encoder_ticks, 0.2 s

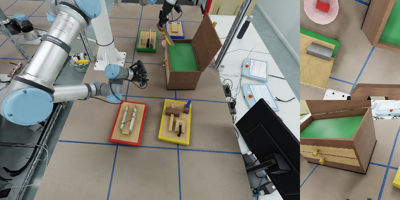R joints 33 -120 121 -9 91 54, 360 -423 244, 53 51 -68, 44 -85 -30, 30. L joints -50 -144 -102 -48 -144 -63, 441 99 325, -35 -14 -93, 34 -94 1, 26. Camera 415 -1131 1006, -2 57 -82, 100 5 1
2429,687,3425,1950,3080,2667,30,1481,406,892,1506,412,1328,26

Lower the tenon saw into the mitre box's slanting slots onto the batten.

2428,694,3425,1945,3077,2672,30,1481,406,892,1506,412,1328,0
